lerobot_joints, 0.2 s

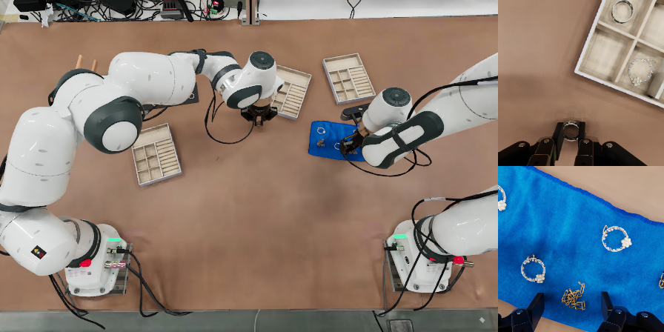R joints 14 8 9 -161 -7 170 16, 328 -368 14, 0 0 -100, 25 -97 0, 68. L joints -38 49 -15 -86 17 133 -61, 453 -19 19, 0 0 -100, 2 -100 0, 21. Camera -113 14 1035, 35 1 -93, -1 -100 -1
{"right_j1.pos": 14.0, "right_j2.pos": 8.3, "right_j3.pos": 9.2, "right_j4.pos": -161.4, "right_j5.pos": -7.0, "right_j6.pos": 170.4, "right_j7.pos": 15.6, "right_grip.pos": 76, "left_j1.pos": -38.5, "left_j2.pos": 49.1, "left_j3.pos": -15.0, "left_j4.pos": -85.9, "left_j5.pos": 17.3, "left_j6.pos": 133.0, "left_j7.pos": -60.6, "left_grip.pos": 24}

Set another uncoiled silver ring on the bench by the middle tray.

{"right_j1.pos": 14.0, "right_j2.pos": 7.7, "right_j3.pos": 9.3, "right_j4.pos": -161.8, "right_j5.pos": -7.0, "right_j6.pos": 170.3, "right_j7.pos": 15.7, "right_grip.pos": 76, "left_j1.pos": -38.4, "left_j2.pos": 48.9, "left_j3.pos": -14.9, "left_j4.pos": -86.1, "left_j5.pos": 17.2, "left_j6.pos": 133.1, "left_j7.pos": -60.5, "left_grip.pos": 0}
